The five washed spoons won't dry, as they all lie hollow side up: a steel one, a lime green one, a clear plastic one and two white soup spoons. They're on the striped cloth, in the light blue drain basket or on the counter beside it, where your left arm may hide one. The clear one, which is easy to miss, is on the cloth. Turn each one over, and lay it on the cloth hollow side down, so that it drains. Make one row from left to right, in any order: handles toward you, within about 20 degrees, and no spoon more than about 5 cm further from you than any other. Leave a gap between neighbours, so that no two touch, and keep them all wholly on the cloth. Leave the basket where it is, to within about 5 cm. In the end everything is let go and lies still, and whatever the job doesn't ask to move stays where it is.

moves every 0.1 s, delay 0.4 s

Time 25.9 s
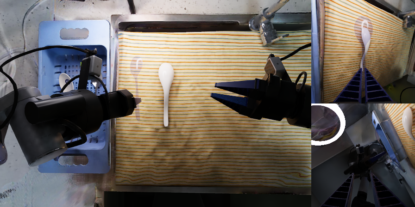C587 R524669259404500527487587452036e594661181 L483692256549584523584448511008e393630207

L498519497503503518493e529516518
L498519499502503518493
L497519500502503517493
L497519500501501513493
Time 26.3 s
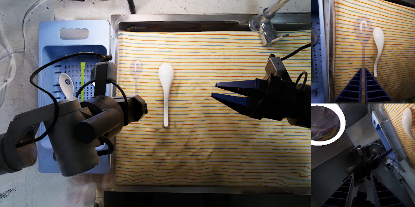C587 R524669259404500527487587452036e594661181 L481700255527592528596471504008e402634215

L498520500500501508493
L497518501500500504493
L498515500
L498509499500500501522
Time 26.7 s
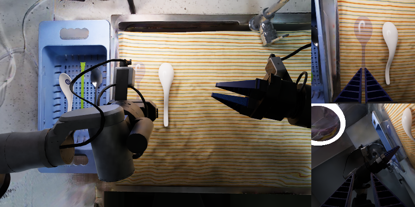C587 R524669259404500527487587452036e594661181 L481708255506595531600494499008e413640222

L498504499500500500522
L499499500500499500516e499494504
L499497500e499492506
L499489501
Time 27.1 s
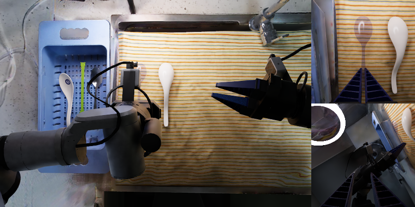C587 R524669259404500527487587452036e594661181 L481714255501595531600500498010e417642222

L499485501
L499475502
L499468502
L497470503500500499493
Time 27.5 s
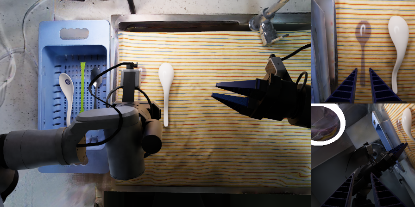C587 R524669259404500527487587452036e594661181 L481714255501595531600500499028e417641223

L495476503500500499493
L486475504e484473504
L480472505500500499500e477467501
L481477506
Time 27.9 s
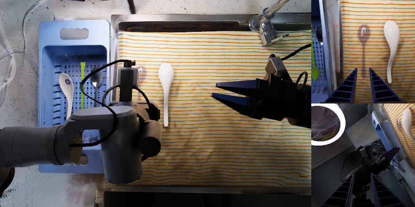C587 R524669259404500527487587452036e594661181 L480705254500595531600500499028e417637226

L480483505500501498500
L475486505
L470493506499499499500
L474500504499500498500
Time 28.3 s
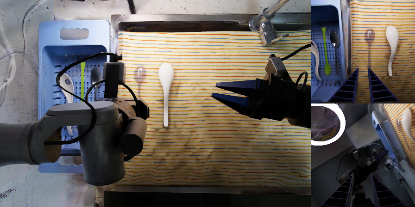C587 R524669259404500527487587452036e594661181 L474694255502595530600499498022e409626226

L476507504
L478510503499499498500
L482512502
L483513502499499499500
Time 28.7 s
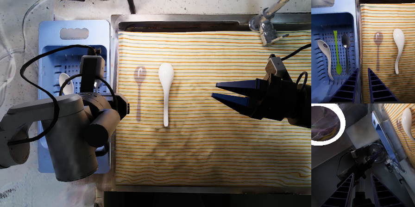C587 R524669259404500527487587452036e594661181 L464690257505596529600496496022e400620221

L487513502498500498500
L487513502
L489512501499500499500
L490512501499500499500
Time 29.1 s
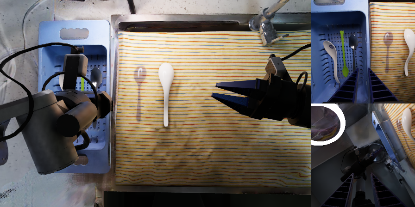C587 R524669259404500527487587452036e594661181 L457694258507596528600494496022e394618215

L491512501498500499500
L493511500
L495507500499499499500
L496505500
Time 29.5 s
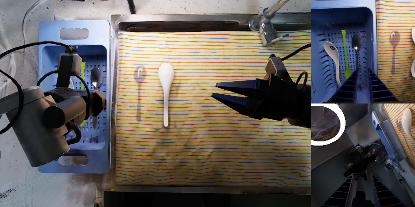C587 R524669259404500527487587452036e594661181 L453699259510596526599491495022e391619211

L496505500499500499500
L496506500
L496506500
L497506500
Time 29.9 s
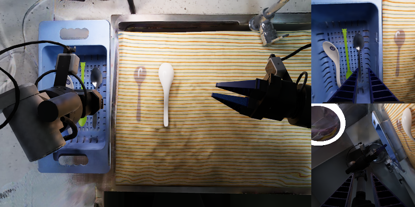C587 R524669259404500527487587452036e594661181 L451703259512596525599489495022e391619210

L498506500499500499500
L498504500
L498502500
hold
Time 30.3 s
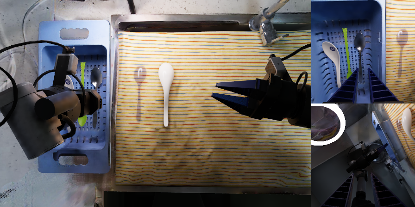C587 R524669259404500527487587452036e594661181 L450705260512596524599489494022e390620209

hold
hold
hold
hold
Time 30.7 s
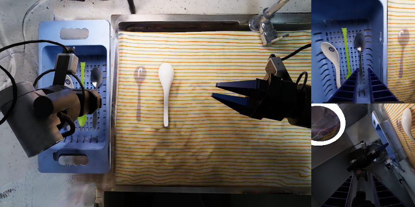C587 R524669259404500527487587452036e594661181 L450706260513596523599488494022e390620209

hold
L499502500
L499504500
L500506500
L500504501
L500504501
L500505501
L500506500
L500504500
L500504501
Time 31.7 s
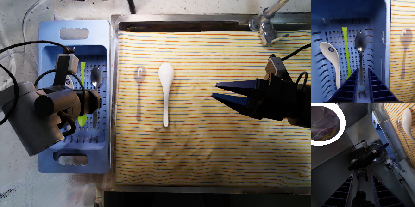C587 R524669259404500527487587452036e594661181 L450708260513596523599488495022e391621209

L500505501
L500506501
L500504500
L500504500
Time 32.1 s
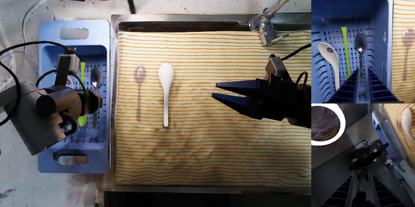C587 R524669259404500527487587452036e594661181 L450710260513596523599488495022e391622209

L500505501
L500506501
L500504500
L500504500
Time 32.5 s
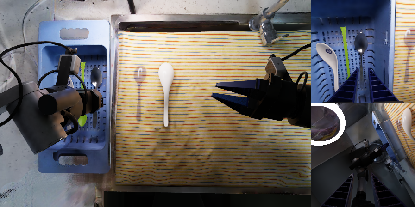C587 R524669259404500527487587452036e594661181 L450712260513596523599488495022e391623209

L500505501
L500507501
L500504500
L500504500
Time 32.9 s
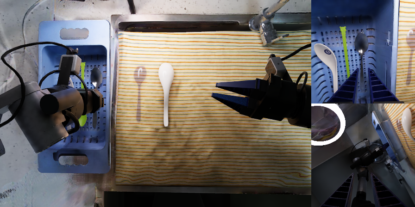C587 R524669259404500527487587452036e594661181 L450713260513596523599488495022e392624209

L500505501
L500506501
L500504501
L500504500
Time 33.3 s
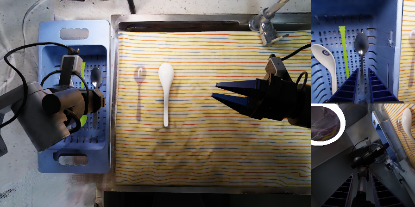C587 R524669259404500527487587452036e594661181 L450715261513596523599488495022e392626209

L500505500
L500506500
L499504500
L499503500
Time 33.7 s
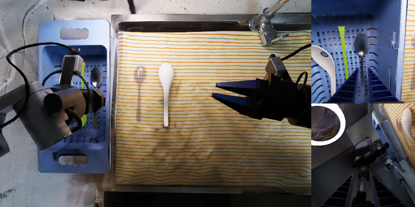C587 R524669259404500527487587452036e594661181 L450717261513596523599488495022e393627209

L500503500
L500504500
L500504500
L500504500
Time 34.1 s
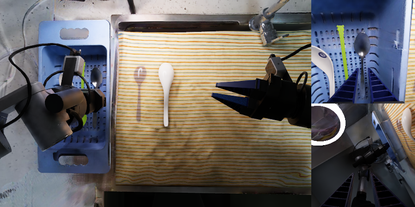C587 R524669259404500527487587452036e594661181 L450719261513596523599487495022e393628209

L500504500
L500504500
L500504500
L500504500
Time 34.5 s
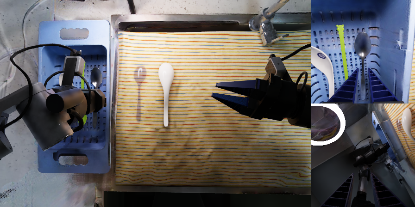C587 R524669259404500527487587452036e594661181 L450720261513596523599488495022e393628209

L500500500
L500500500
hold
hold
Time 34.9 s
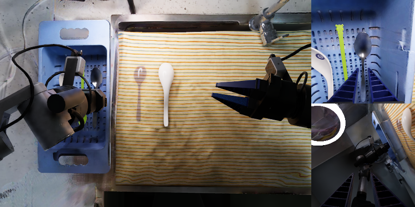C587 R524669259404500527487587452036e594661181 L450721261513596523599488495022e394629209

hold
hold
L500500500500500500478
L500499500500500500478
L500499500500500500491
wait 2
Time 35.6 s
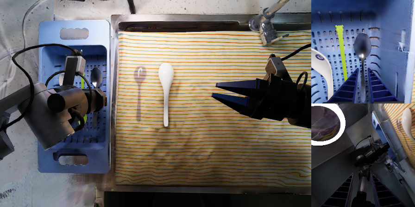C587 R524669259404500527487587452036e594661181 L450721261513596523599488495016e394629209

hold
L500490500
L500482501
L501471503
L502465502
L502471503
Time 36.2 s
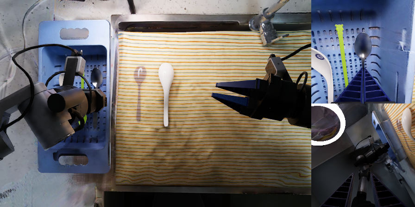C587 R524669259404500527487587452036e594661181 L450721261513596523599488495004e394628209

L508473503502500496497
L513469502502499494497
L516465504502499493497
L521469504502500492497
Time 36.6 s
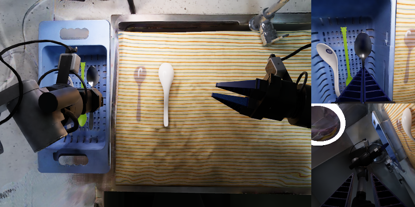C587 R524669259404500527487587452036e594661181 L450710261513597523599488495004e391622209

L525472505503499490497e498499497
L527474504503499489497e498502497
L529476504502499486497
L531478504502499484497
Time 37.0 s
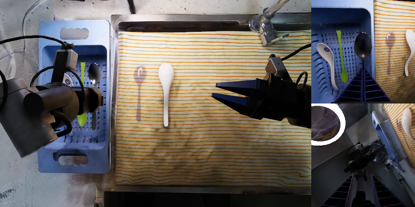C587 R524669259404500527487587452036e594661181 L454699261520595524598481496004e390617209

L516488503502499491497
L517490502501499491497
L526485503501499486497
L529484504501499484497
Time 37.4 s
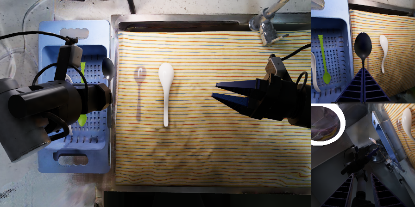C587 R524669259404500527487587452036e594661181 L467687262537589527592462496004e389617207

L527486504501498484497
L525488504501499484497
L523489503501499483497
R493499497502500499500 L520490504500499483497e502522490
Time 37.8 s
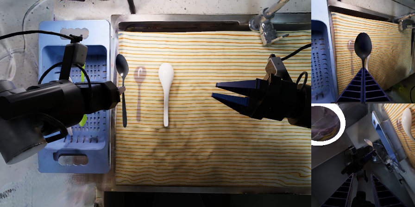C587 R524669259404500527487587452036e594661181 L477682263552580529584447496004e388619206

R485497494505500499500 L519491504500499484497e505525490
R480495492511499498500 L517491505500498484497
R480495492514498497500 L516492504499499484497
R482495493514498497500 L513494504499500484497
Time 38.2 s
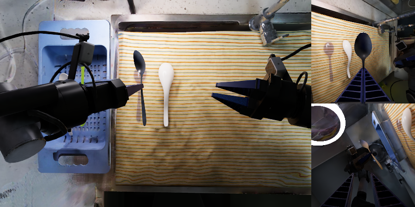C587 R524669259404500527487587453036e594661180 L488676263570565530569428496004e388624203

R482496494515498497500 L512494505499500483497
R483497496515498496500 L511495505499499483497
R484497498515499496500 L510496504498500484497
R485497501515499497500 L508496504498501484497
